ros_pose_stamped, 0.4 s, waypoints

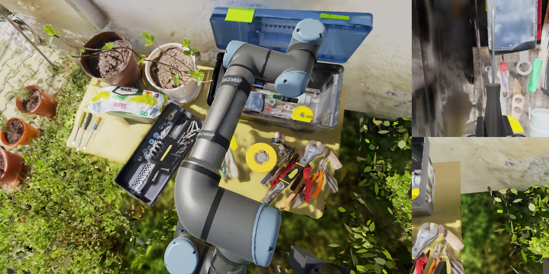R 379 -315 424, 49 1 -87, 1 -100 0, 88. L 618 43 200, -19 -1 -98, 98 -3 -19, 19. Camera 255 134 1118, 17 16 -97, 25 -96 -11
right_pose: {position: {x: 0.3788, y: -0.3150, z: 0.4239}, orientation: {x: -0.968, y: -0.005, z: -0.251, w: 0.003}}
right_gripper: {position: 0.0876}
left_pose: {position: {x: 0.6181, y: 0.0427, z: 0.2001}, orientation: {x: -0.712, y: -0.695, z: 0.074, w: 0.063}}
left_gripper: {position: 0.0186}

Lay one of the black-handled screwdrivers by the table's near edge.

left_pose: {position: {x: 0.4870, y: 0.0711, z: 0.2601}, orientation: {x: -0.712, y: -0.699, z: 0.050, w: 0.041}}
left_gripper: {position: 0.0000}
